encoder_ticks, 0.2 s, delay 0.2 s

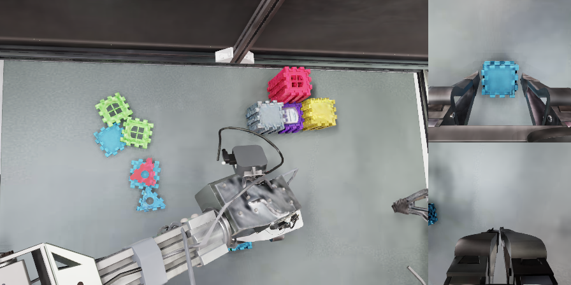R joints -44 -28 58 21 40 32, 133 -256 105, 8 43 -90, 2 -90 -43, 0. L joints 18 32 -4 -14 65 -72, 103 12 48, -24 -2 -97, -6 100 0, 54. Camera 144 192 713, 16 -20 -96, -5 -98 20
1550,1729,2710,2288,2500,2414,0,2254,2409,2000,1889,2786,1223,54

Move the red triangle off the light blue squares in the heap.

1550,1729,2710,2288,2500,2414,0,2280,2348,2037,1907,2806,1235,55
